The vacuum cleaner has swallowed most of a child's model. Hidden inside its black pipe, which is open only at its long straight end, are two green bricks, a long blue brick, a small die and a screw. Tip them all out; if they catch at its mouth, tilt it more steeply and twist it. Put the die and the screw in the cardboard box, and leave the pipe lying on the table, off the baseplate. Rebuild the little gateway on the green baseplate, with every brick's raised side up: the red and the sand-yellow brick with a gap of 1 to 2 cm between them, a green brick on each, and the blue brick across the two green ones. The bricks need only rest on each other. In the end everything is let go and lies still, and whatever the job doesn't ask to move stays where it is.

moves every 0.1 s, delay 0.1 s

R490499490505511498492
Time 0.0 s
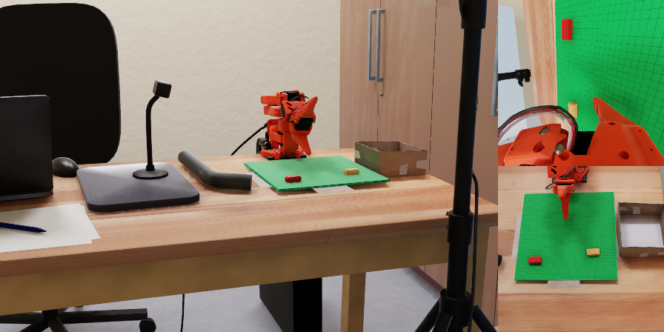C514 R534576604522564427477576560115

R479500481512522495492
R465502476519532493482
R456503473521538491486
R450503476521540490479
R447502481520539489486
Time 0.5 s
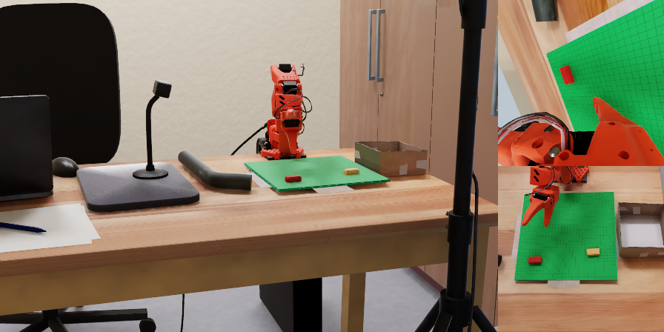C514 R518574591496580440523559577091

R448502489517536490481
R449502493515535490487
R448502499514535489482
R448502503513533489488
R451504507511531490485
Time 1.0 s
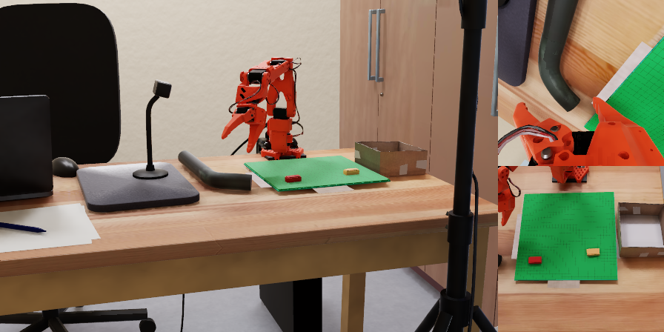C514 R488573588485595473580528553062

R455505510510529491490
R470510508507519493492
R483516505503510497500
R493513504503505498500
R497506504502503498500
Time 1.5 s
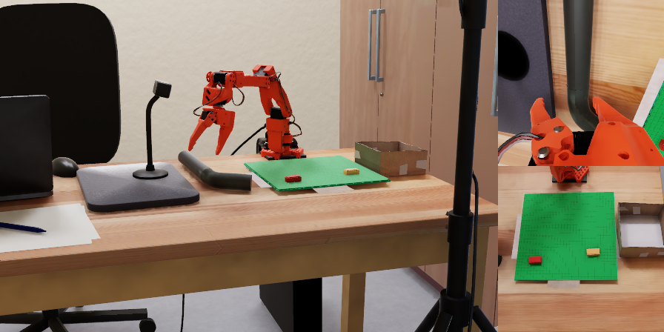C514 R477576590488598483592518535052

R498504503
R498504503
R499505503
R499505503
R500504502
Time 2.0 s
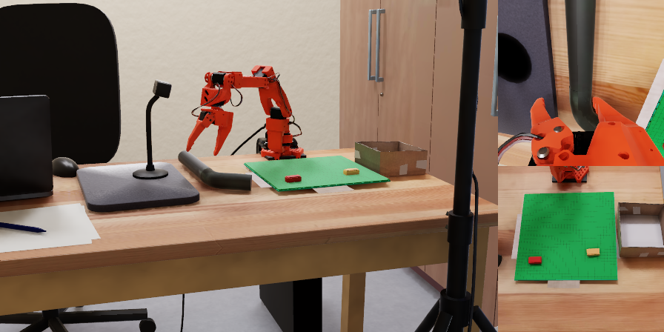C514 R477576590487598483592518534052

R499502502
R499502501
hold
hold
hold
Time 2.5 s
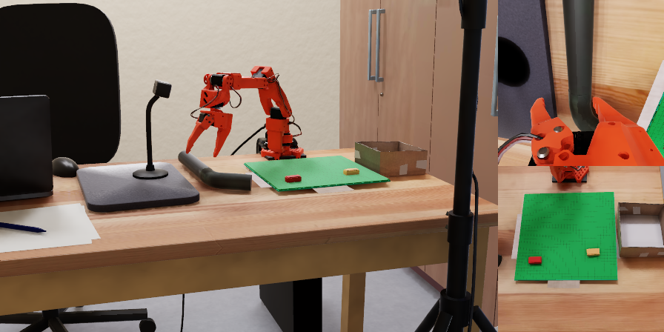C514 R477577590488598484593517534052

hold
R501508501501500499500
R503517503503499498500
R502522503
R501524501
R500521500
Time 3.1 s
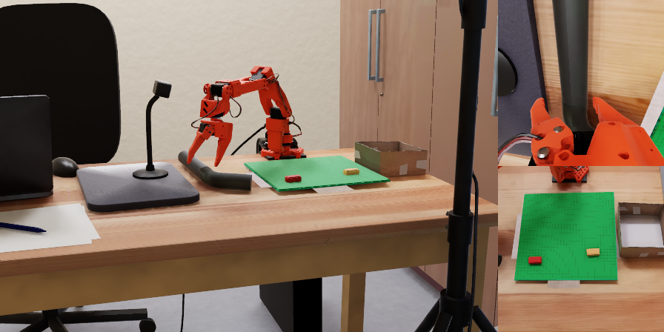C514 R477586591490599486593514534052

R498517500500501500500
R497509500500501500493
R497503500501500500493
R496499498500501500489
R496500498500501500492
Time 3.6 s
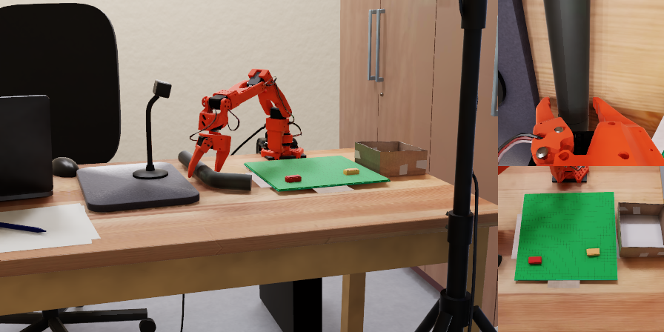C514 R476589590489598486593515533044

R498500500500500500460
R499499500500500500460
R500500500500500500468
R500500501500500500468
R500500501500500500468
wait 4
R499488499
R498477498498500501490
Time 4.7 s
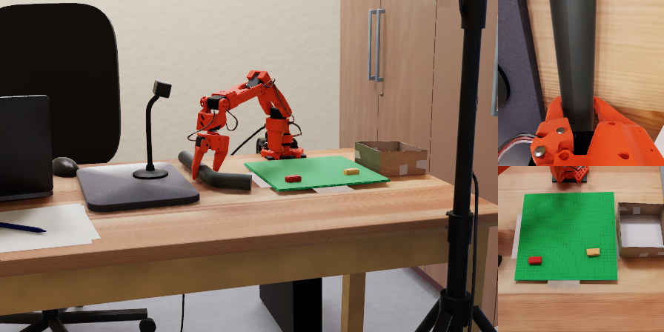C514 R476589591491599489594512533033

R518471493496491503490
R538465488494482505490
R562471484494483502490
R574479482494487499490
R573478477491497496490
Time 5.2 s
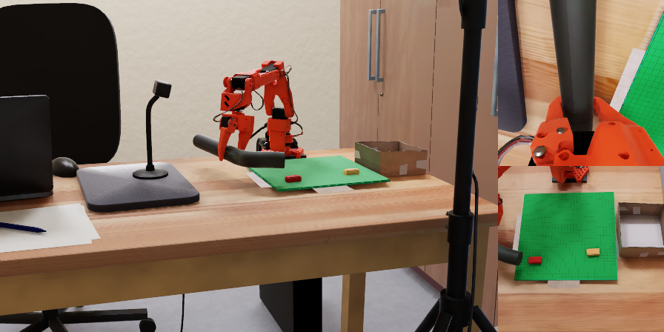C514 R498577587494598483586514549028

R569475473489506493473
R560472473488511491473
R553473474488515489473
R531478482490517490490
R513481489491516492490
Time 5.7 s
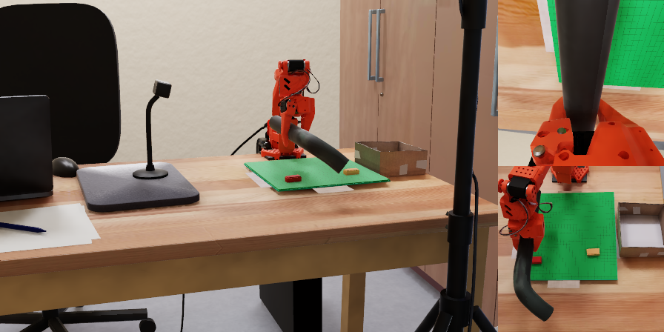C514 R526566575503594466597506523028

R507463494473510491490
R506466497472503495490
R507450501460502493490
R511453485458501492490
R516457471461498492490
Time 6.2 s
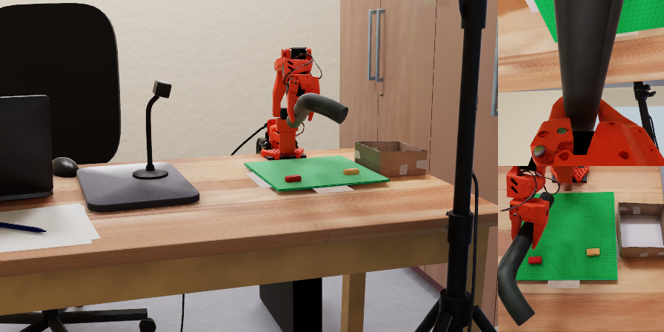C514 R527548571507563423600500509028

R514475475476498495490
R510484482485498497490
R501487489491500500490
R494486495496501502490
R481496499503503508490
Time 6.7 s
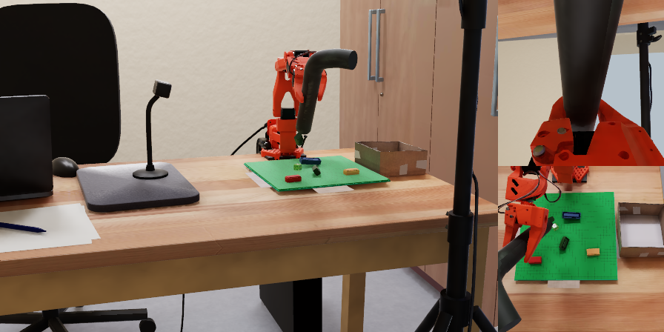C514 R528541563509545411599500510028

R471506502508503513490
R457517507515505516490
R449524511519504518490
R445528516522503517490
R448527519523501514490
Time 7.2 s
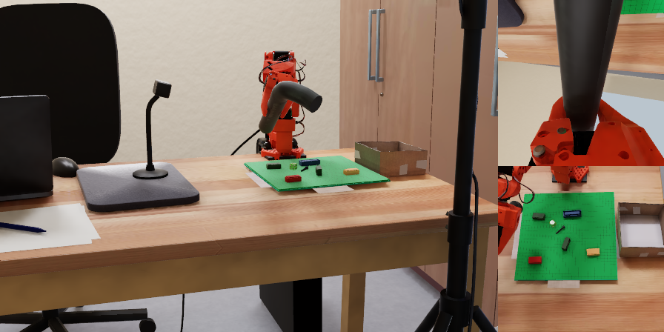C514 R506554568488571431596525508028

R451527523524499510490
R452528527525498507490
R455529530524497503490
R457529533523497499490
R466524529518496497490
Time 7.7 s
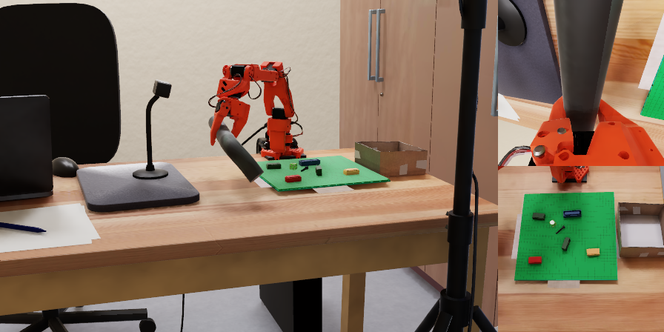C514 R480572584482594472593525526028

R474519523513497496490
R488508511506497498490
R497503503
R502502500
R502503501
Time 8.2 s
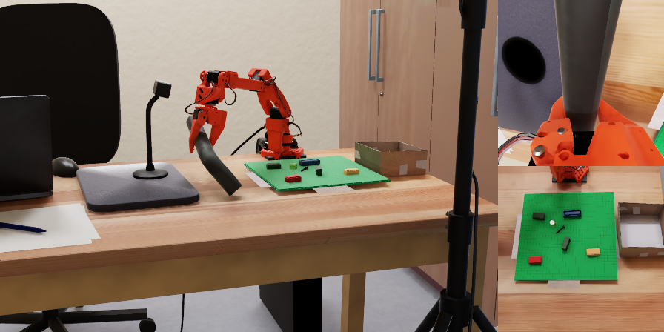C514 R473574589483596479593523530028

R502503501
R501503500
R501502500
R502502500
R501502500
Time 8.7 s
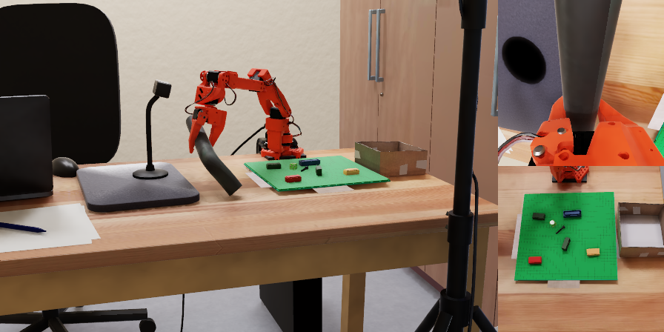C514 R473574589483596479592523531028

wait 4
R504507501502498498490
R507513501504496497490
R509520502506494496490
R509522502506494496490
R509522501505495496490
R507518500503496498490
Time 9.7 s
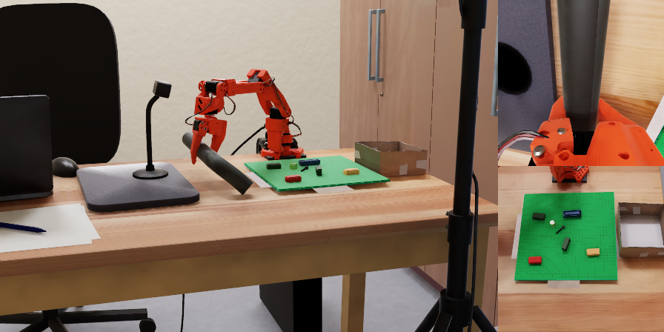C514 R475583591490599488592514537028

R505513499502498499490
R504511498
R503507498501498499514
R504504499
R502500497
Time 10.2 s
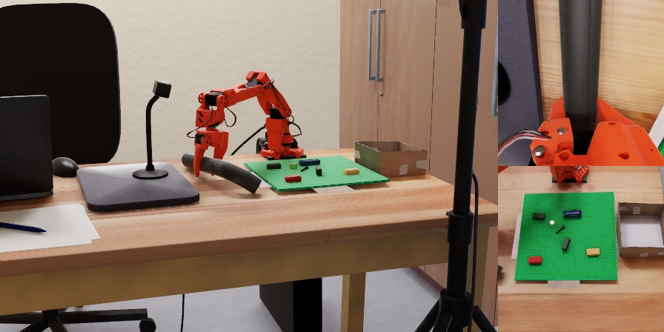C514 R477589592494600493591508541038

R498495496497500502493
R498494495497500503490
R498494495497500503493
R499497497
R500498498
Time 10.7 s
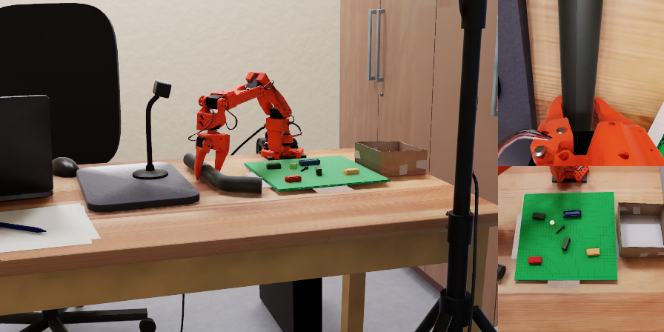C514 R477589592494600493591508541033

R500498498
R499498498499500501506
R499498499499500501506
R500500500500500500505
hold
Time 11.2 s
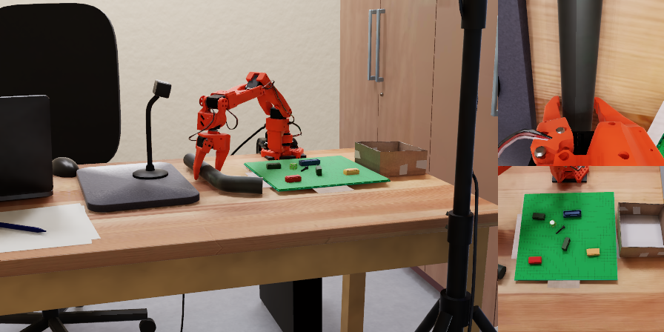C514 R477589592494600492591509541038

hold
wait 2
R500500500500500500510
R500500500500500500510
R500500500500500500507
hold
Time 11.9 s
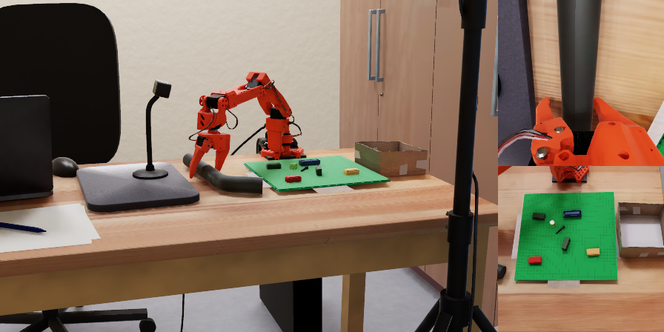C514 R477589592494600492591509541048

hold
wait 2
R499495501500501500509
R498490500500501500509
R498492499499500500506
R499497501
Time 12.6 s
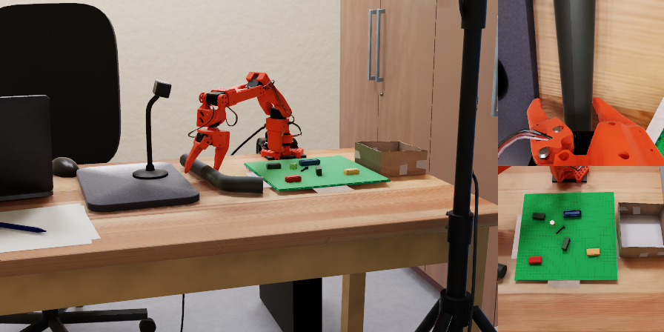C514 R476586591493599490591511541057

hold
hold
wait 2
R501488501499501501500
R503477501498500501500
R523479499499496500495
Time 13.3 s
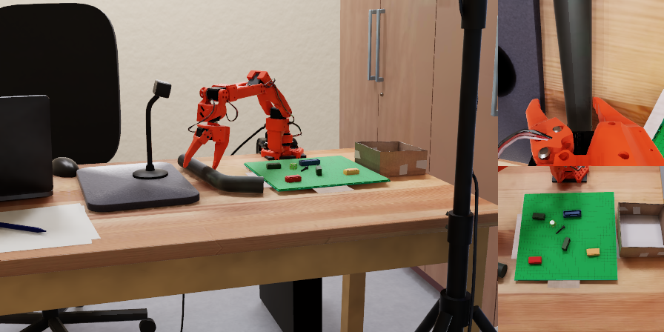C514 R477582592492599490591512541057

R543485496499494499495
R554494499501491498490
R555500504503489497492
R555503512505488497488
R553502516504488498491
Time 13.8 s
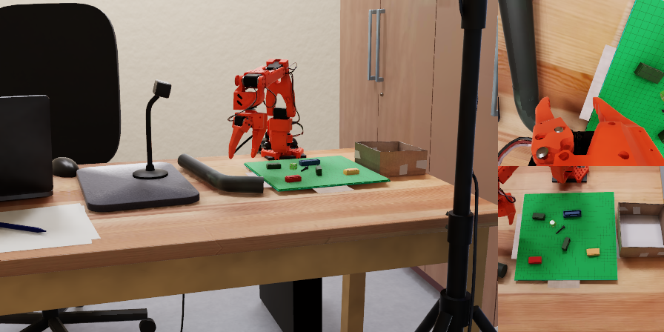C514 R504578593498600492582506557044

R550503523504488498487
R546503528505487499491
R532505524504491500491
R519507517502494500495
R509505508501497500500
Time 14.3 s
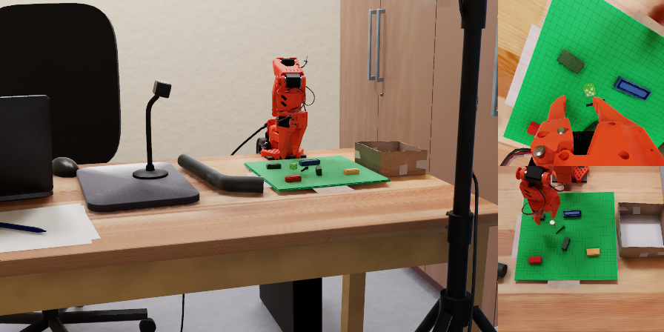C514 R524580605500600499571500571028

R502502502
hold
hold
R500504500501492500500
R500508500502484500500
R500512501502488500500
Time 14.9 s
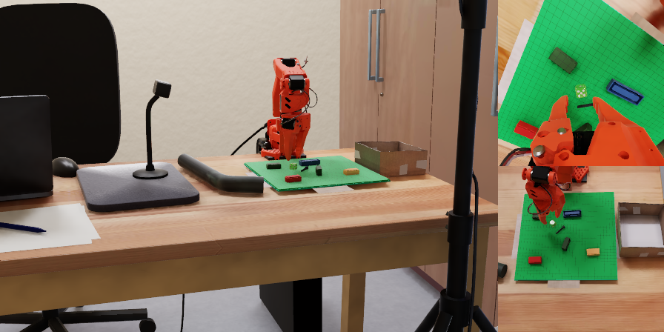C514 R524581604500600498562501579028

R499515501501496500500
R499513502
R500511502
R498506499
R497502498501501500500
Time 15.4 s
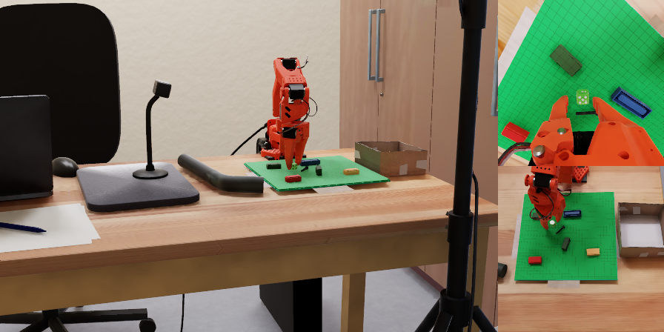C514 R524586604500600498559501581028

R497501497501502500490
R496501496501503500490
R496501497501502500483
R498501499501501500488
R499501500501501500493
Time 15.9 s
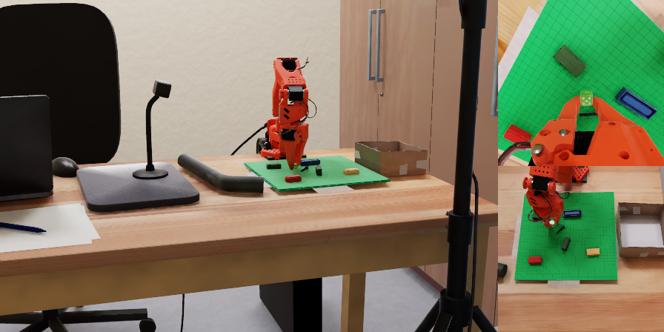C514 R524586603500600498560501580013

R498501500501501500495
R498501500501500500495
R499500500501500500495
hold
hold
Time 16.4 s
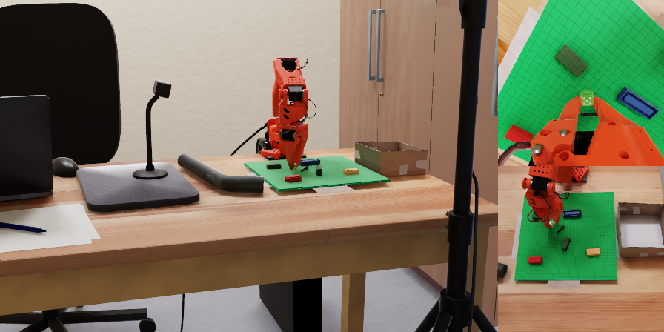C514 R524586603500600498560501580013

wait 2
R500489500
R500477500
R513471495497492500490
R527469490495483499490
R542478490493476499490
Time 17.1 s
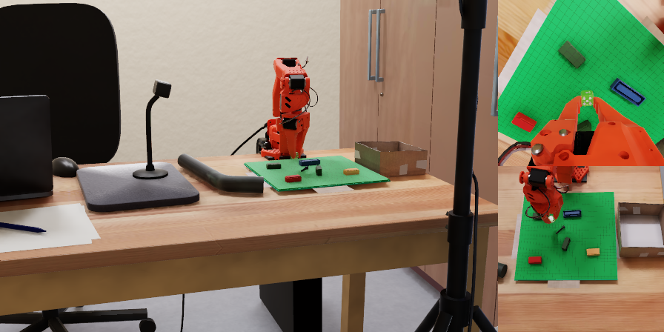C514 R528576601500600498552501585013

R550489491493473498490
R553494498495473498490
R553494504495474497490
R552494511495475497490
R550494515496476497490
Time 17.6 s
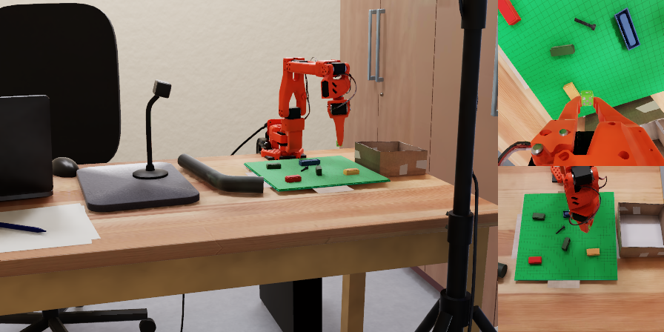C514 R555571601509599488507512599013

R549495520496476496490
R547497524496477496490
R539507525497480496490
R532517524498483497490
R517527516499490499490
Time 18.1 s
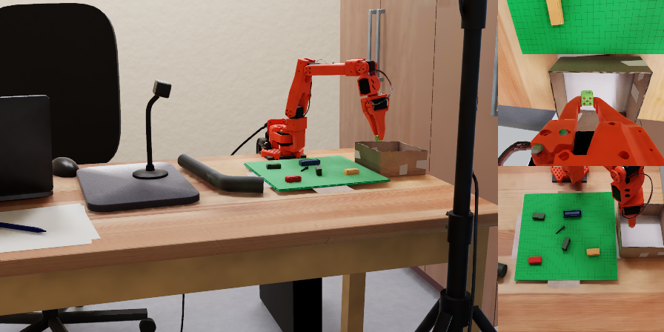C514 R577573611521597487472518594013

R506533509500496500490
R500529505
R499523504
R500512503500499500514
R501504503
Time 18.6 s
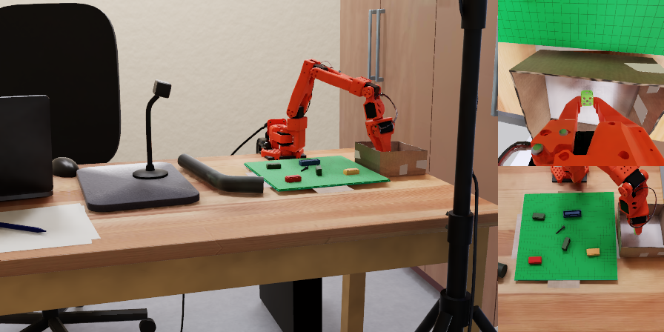C514 R579585613521597488469519593018

R501499503
R501498504500498499496
R501493504500499499495
R502488504
R503490502
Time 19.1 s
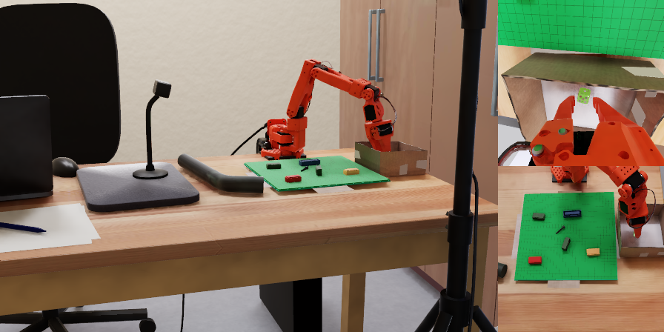C514 R578585613520597489468518593020

R503494502
R502497503
R502497503
R502497502
R502497502
R501498502
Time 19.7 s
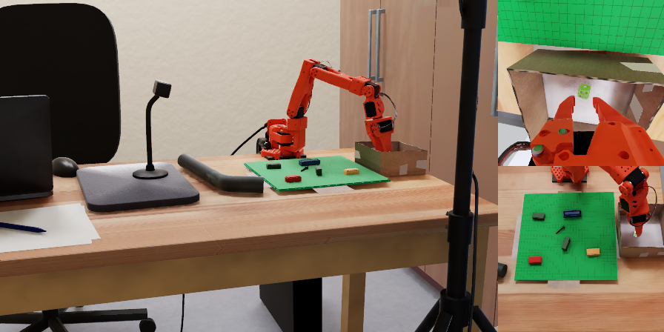C514 R579584614521597488468518593020

hold
hold
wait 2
R500488500
R500477500
R491471490501515497500
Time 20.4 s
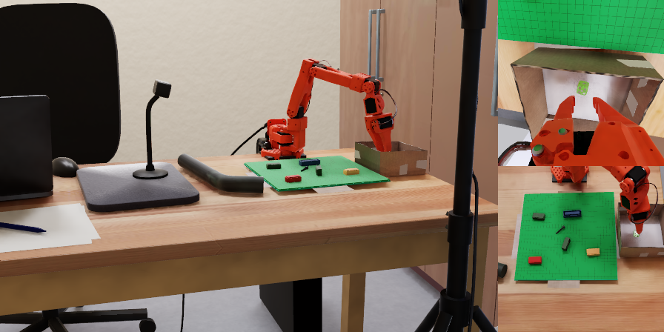C514 R578577614521597489470517594020

R479471482503530497500
R471483477505540496500
R467496477505546496500
R462503482506547496500
R462504485505547496500
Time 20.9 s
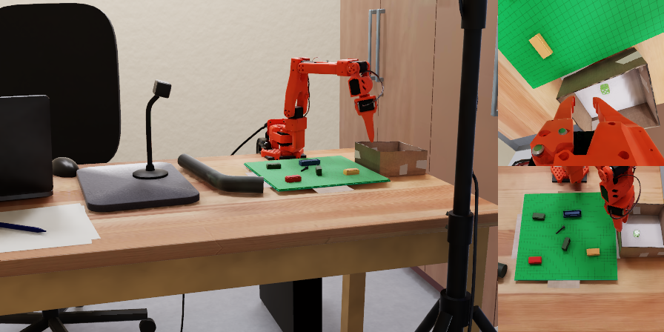C514 R564571605517597484537508592020

R463504487505547495500
R463504490505547495500
R463504493504547495495
R464504496504547495495
R465504499503547494500
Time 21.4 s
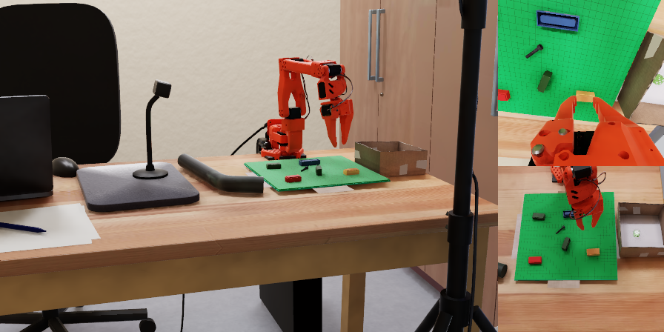C514 R545573601510598482595496530016

R465505501502547494500
R467509505503547494500
R468512506502547494500
R480519505502528497500
R492524503502510499500
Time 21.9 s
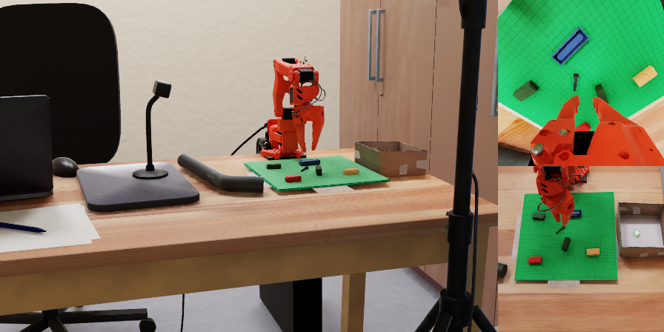C514 R530578603505598479589486456016

R497516502502503500500
R497507502
R498503500
R498502501
R498502501
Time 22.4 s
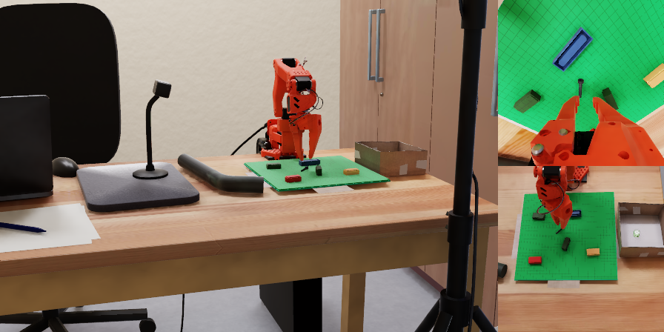C514 R530581603505598479588486455016

R498503500
R499502500
hold
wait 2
R500503500501501500500
R499506501502502500500
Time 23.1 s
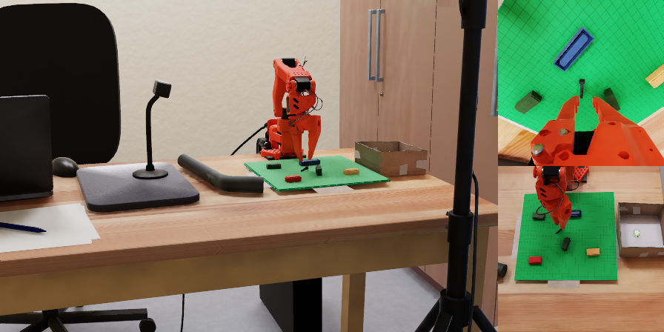C514 R529582603504598480587487453016

R499509501503502500500
R500511500505501501500
R500509500504501501500
R500506498502502500500
R500501498
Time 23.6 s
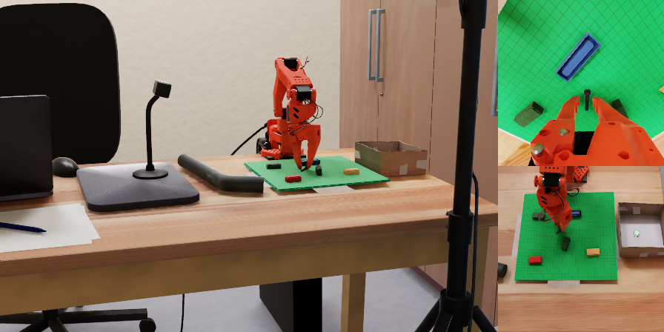C514 R529587604503599487587491451016

R499499500
R498500500499502500493
R497500500498502500493
R498501501499501500492
R499503501
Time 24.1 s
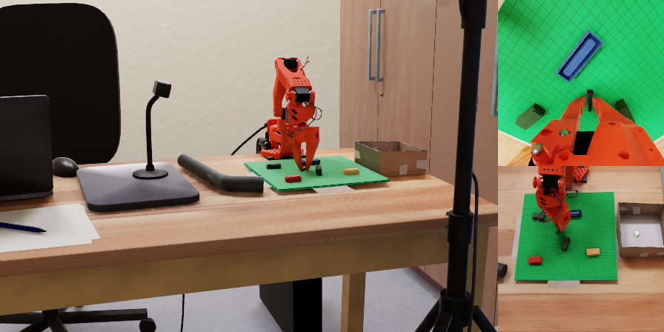C514 R528588604502599487585491449006

R500502501500500500494
hold
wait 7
R500487499
R500474498
R517468492497491499498
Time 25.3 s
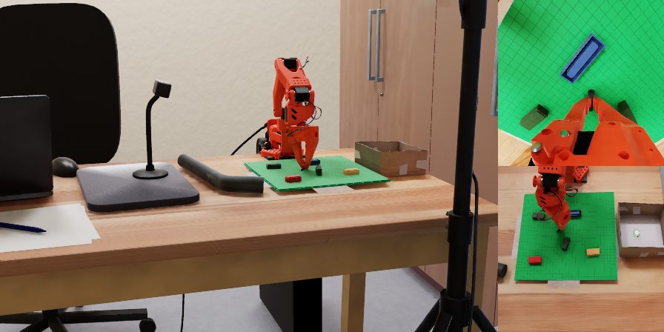C514 R529582604502599488586492450003

R533468488496482499498
R546478490496476499498
R553488492496474498498
R556492500497474498498
R556492506497474498498
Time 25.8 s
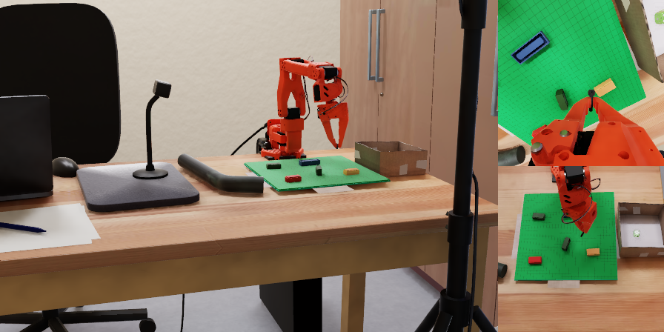C514 R551573600512598482598486487003

R554493513497475498498
R553494517497476497498
R547503520497479497498
R541511521497481496498
R524524515499488499498
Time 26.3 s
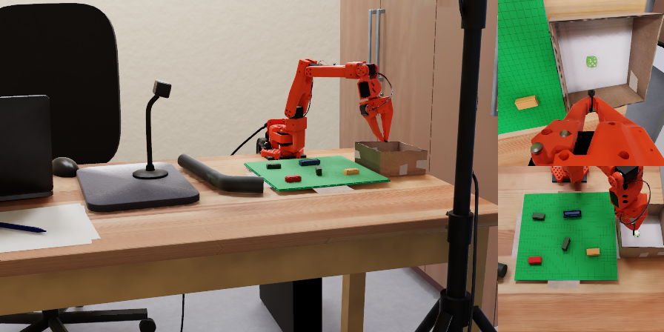C514 R577574609523596485595482527003

R509534508500495501498
R500532505
R499524503
R500512502500499500514
R500504502
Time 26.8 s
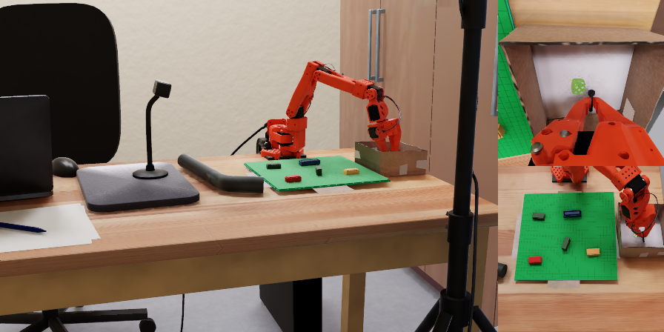C514 R579587611523596486594482530005

R503498501
R504497501499498499496
R503492501499498499495
R503486501
R503489501
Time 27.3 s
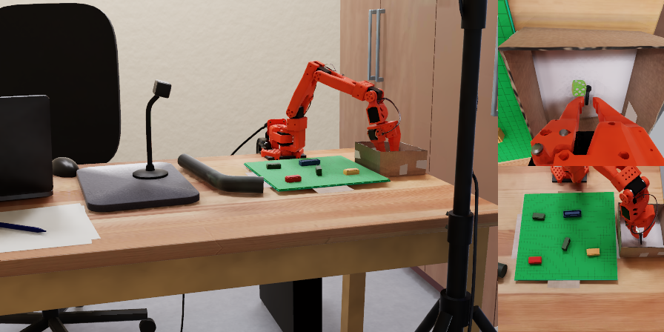C514 R579586611523596486594482530011

R503494500
R503497501
R503496501
R502497501
R501497501
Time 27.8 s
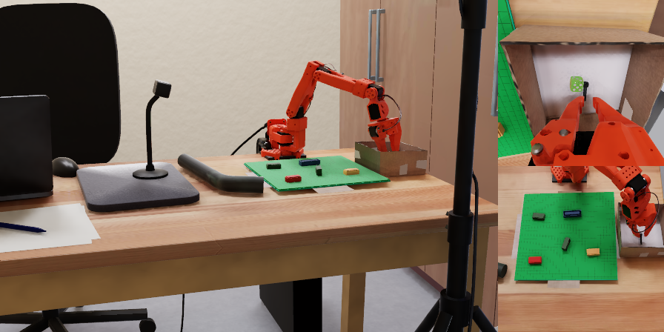C514 R580585611524596486593481531011

R501498501
hold
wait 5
R501488500
R500476500
R495467490499500501500
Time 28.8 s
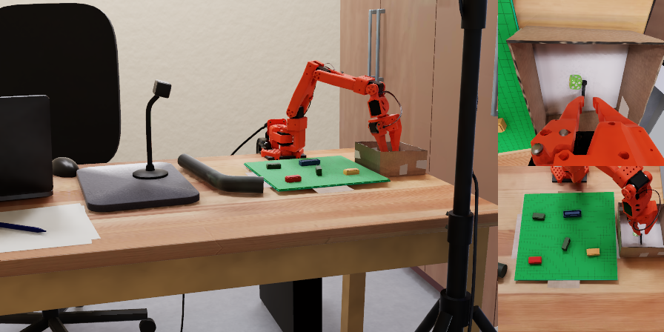C514 R580580611523596486593482531011

R488466481499500503500
R477483468499501505507
R466501459499502507507
R459510460501502508510
R457511462501501507507
